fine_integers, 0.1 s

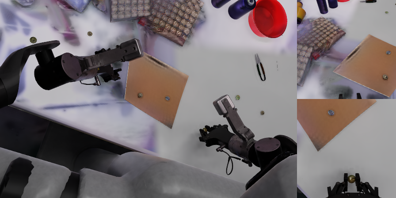R 220 -218 53, 22 20 -96, 72 -69 2, 16. L 316 124 56, 45 -55 -71, -79 -61 -3, 32. Camera 77 242 867, 20 -28 -94, 27 -90 33
22043,-21833,5297,-27708,-11878,-4277,1598,31621,12401,5591,23662,-11883,9974,3160

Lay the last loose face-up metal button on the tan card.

22927,-18215,5265,-27766,-11304,-4705,963,32502,15230,5126,23519,-11431,10568,3238
